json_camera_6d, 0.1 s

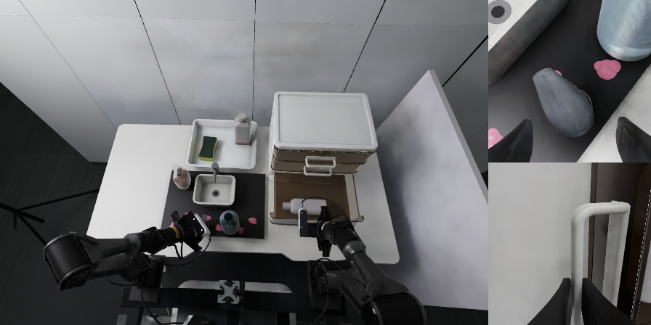R 271 247 966, 2 25 97, 5 -97 24, 8. L -168 241 993, 45 4 89, 61 71 -35, 63. Camera 1047, -1 -46 -89
{"right": {"position": [0.271, 0.247, 0.966], "rotation": [-0.999, -0.040, 0.035, 0.047, -0.968, 0.245], "gripper": 0.008}, "left": {"position": [-0.168, 0.241, 0.993], "rotation": [0.650, -0.700, -0.297, 0.610, 0.713, -0.347], "gripper": 0.063}}

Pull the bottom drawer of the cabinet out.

{"right": {"position": [0.271, 0.248, 0.965], "rotation": [-0.999, -0.030, 0.038, 0.038, -0.967, 0.253], "gripper": 0.002}, "left": {"position": [-0.168, 0.242, 0.993], "rotation": [0.649, -0.700, -0.296, 0.610, 0.712, -0.347], "gripper": 0.064}}
